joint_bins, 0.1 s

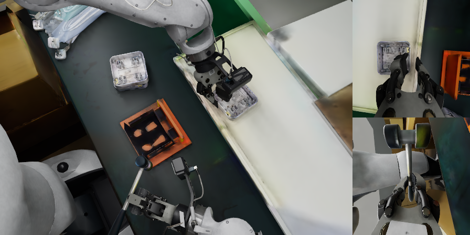R joints -23 -42 -14 -84 52 -34 75, 193 -89 131, -64 74 -22, 14 -16 -98, 10. L joints 14 -71 6 -47 37 -46 -9, 519 30 79, 8 -66 -75, -99 -12 0, 18. Camera 278 -148 767, 15 27 -95, 87 -49 0

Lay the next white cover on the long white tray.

128 128 128 128 128 128 128 0 127 131 127 124 127 128 126 39
